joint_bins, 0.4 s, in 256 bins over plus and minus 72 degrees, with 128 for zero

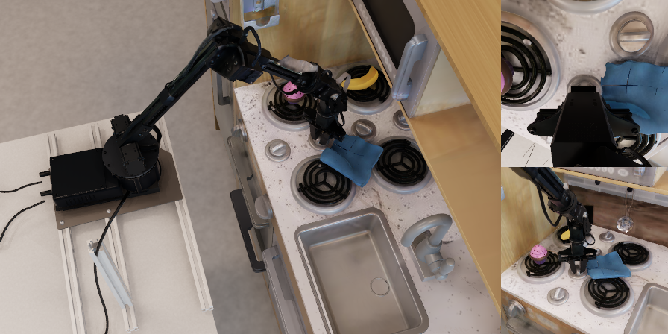R joints 8 45 1 2 44 -33, 378 53 24, -1 0 -100, 64 -77 -1, 11. Camera 81 -606 1148, 11 48 -87, 98 -22 0

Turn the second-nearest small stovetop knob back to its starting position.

128 128 128 128 129 182 0
